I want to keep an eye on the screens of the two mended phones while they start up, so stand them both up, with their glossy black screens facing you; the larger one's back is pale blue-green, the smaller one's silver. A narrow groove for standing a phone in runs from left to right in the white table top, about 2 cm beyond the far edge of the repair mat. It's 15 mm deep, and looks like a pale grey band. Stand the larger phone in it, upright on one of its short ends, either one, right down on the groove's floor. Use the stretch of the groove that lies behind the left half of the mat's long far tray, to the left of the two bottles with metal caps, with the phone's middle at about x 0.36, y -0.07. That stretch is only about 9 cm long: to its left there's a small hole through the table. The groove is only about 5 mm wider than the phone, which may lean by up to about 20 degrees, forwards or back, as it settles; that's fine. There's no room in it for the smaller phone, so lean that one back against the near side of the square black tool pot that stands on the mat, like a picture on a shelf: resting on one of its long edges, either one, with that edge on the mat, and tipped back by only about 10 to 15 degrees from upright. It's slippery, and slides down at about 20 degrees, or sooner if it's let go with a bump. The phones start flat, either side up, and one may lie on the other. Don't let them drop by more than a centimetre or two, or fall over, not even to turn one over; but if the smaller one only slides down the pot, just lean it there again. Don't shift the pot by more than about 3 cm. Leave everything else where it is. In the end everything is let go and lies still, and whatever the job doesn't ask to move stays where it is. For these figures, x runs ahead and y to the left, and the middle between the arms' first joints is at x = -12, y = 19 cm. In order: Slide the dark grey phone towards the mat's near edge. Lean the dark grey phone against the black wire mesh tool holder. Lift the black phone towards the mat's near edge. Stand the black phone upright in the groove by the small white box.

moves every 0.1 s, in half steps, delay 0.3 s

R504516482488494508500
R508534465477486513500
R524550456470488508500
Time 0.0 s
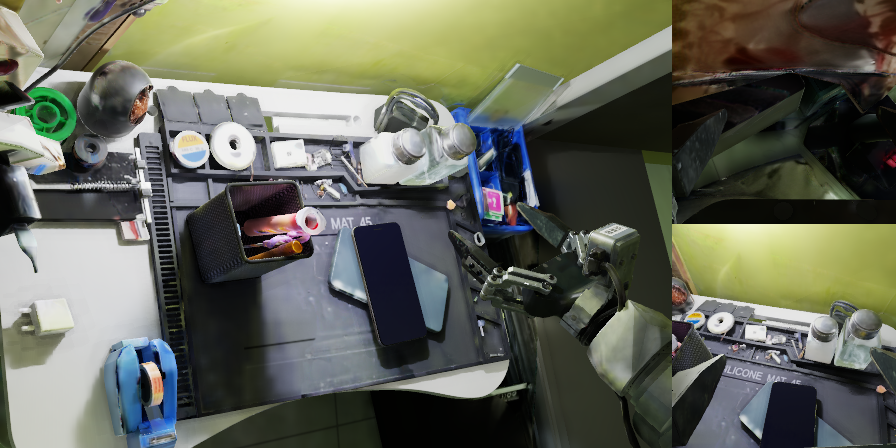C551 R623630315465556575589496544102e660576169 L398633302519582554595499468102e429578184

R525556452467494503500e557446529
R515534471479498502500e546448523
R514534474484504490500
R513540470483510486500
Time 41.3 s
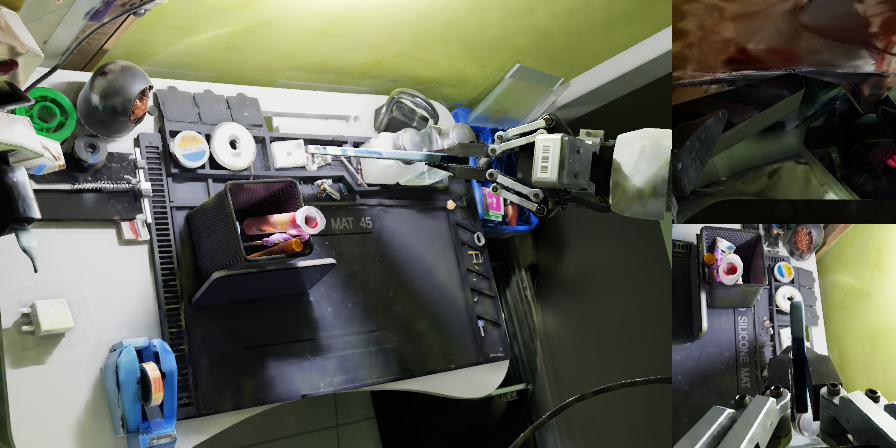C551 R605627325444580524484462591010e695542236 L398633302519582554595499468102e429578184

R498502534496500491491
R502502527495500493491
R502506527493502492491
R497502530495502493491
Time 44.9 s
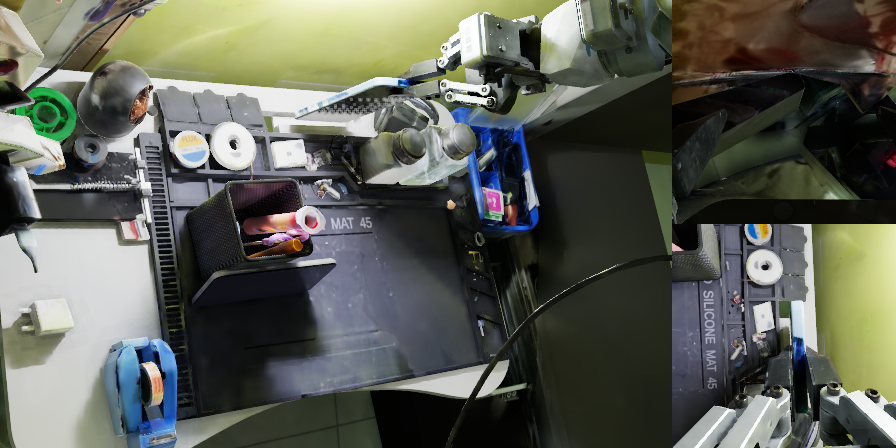C551 R601637345462592509479482596010e685542271 L398633302519582554595499468102e429578184

R500518500
R500518500e493492511
R500518500e493492511
R502516500
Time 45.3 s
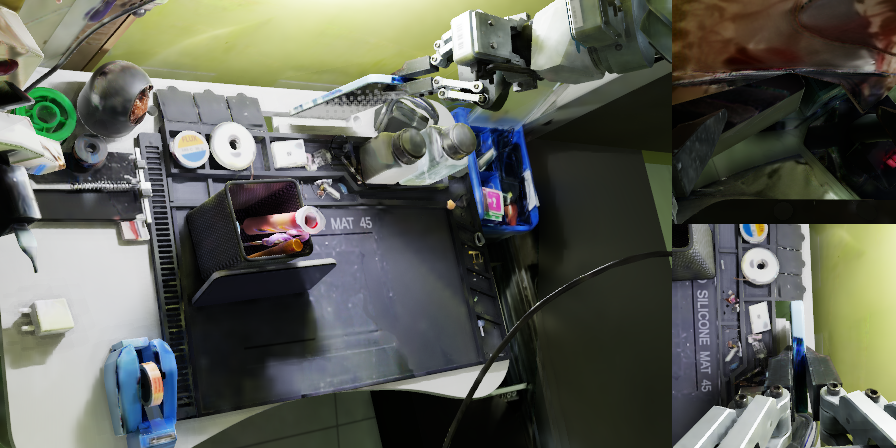C551 R601638347462592509479482596010e684542273 L398633302519582554595499468102e429578184

R502514500
R502516498
R502518498
R500518498
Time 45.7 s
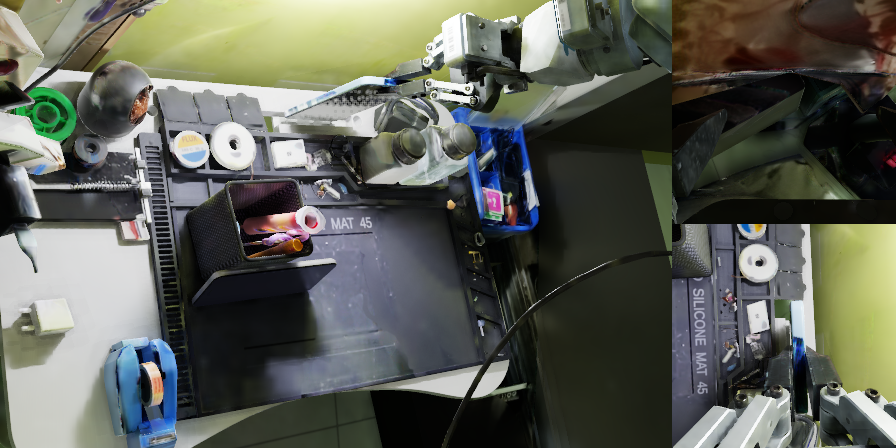C551 R601641347462592509479482596010e683542275 L398633302519582554595499468102e429578184

R500516498
R500514498
R502514498
R502514498
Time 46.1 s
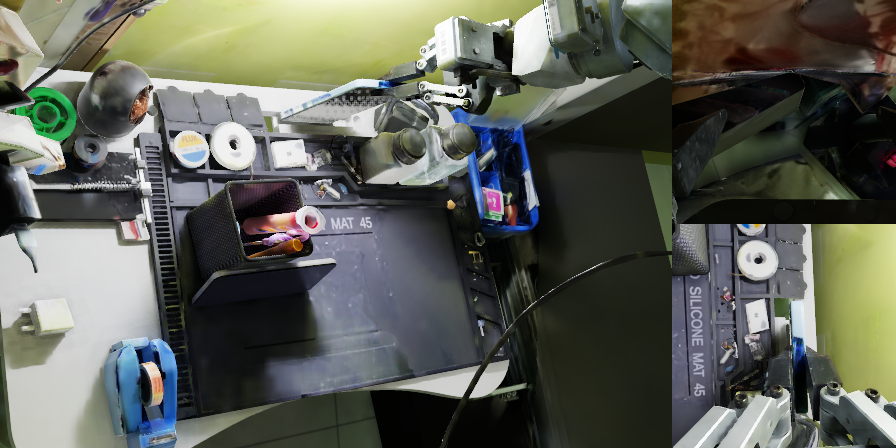C551 R601643347462592509479482596010e683542276 L398633302519582554595499468102e429578184

R502514500
R500500500
R500500500
hold
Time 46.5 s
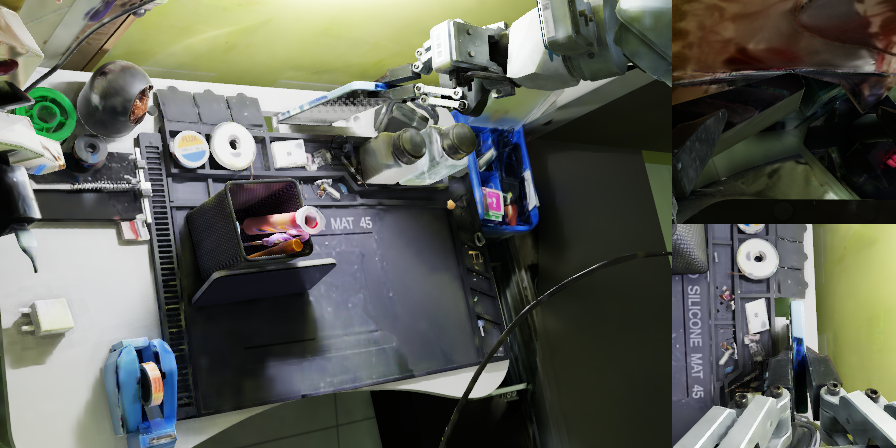C551 R600645347462592508479482596010e683542276 L398633302519582554595499468102e429578184

hold
hold
R499500506496500499491
R497500512490498498491
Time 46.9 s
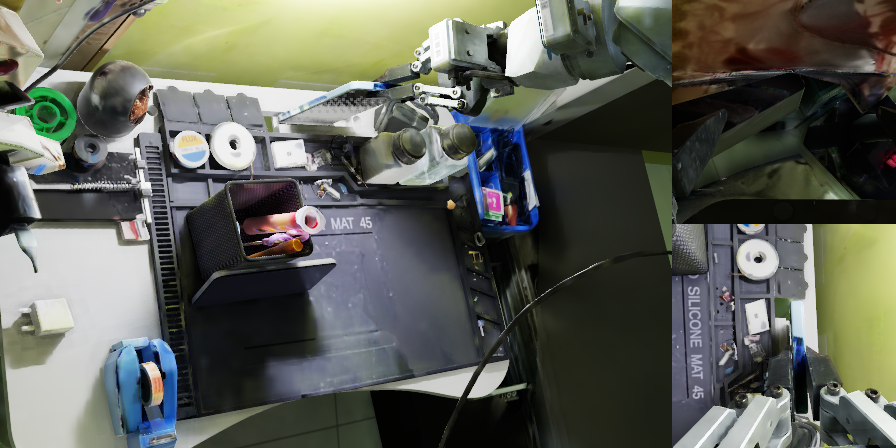C551 R600645348462592508479483596010e682542277 L398633302519582554595499468102e429578184

R498500516486500497491
R500500520486502497491
R502500519488502497491
R502500517490500498491
R502500511492500498491
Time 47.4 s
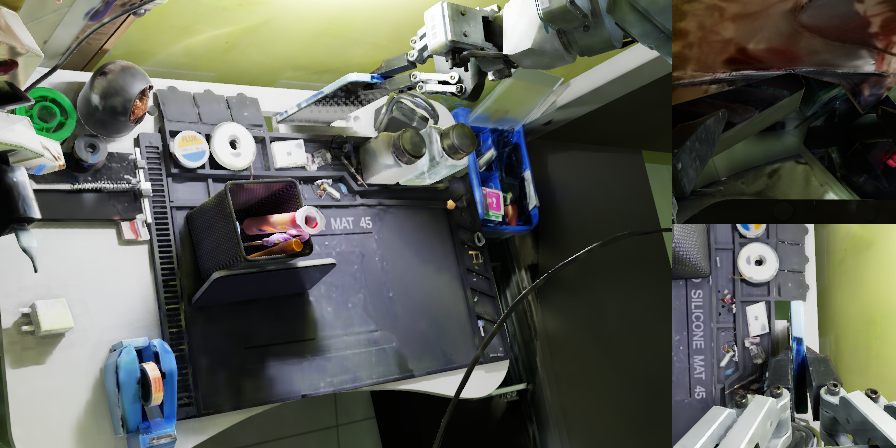C551 R599644349464593501478490597010e679542282 L398633302519582554595499468102e429578184

R502502509
R503502505498500500525
R502502502500500500525e495490505
R502502500500500500520e497490503
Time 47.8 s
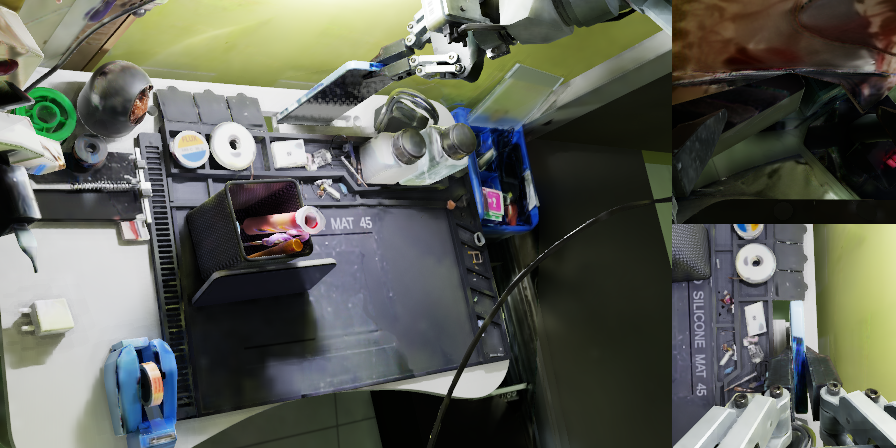C551 R599644352465593495478497597010e675542287 L398633302519582554595499468102e429578184

R503504497498500498506
R501504494
R503504497
hold
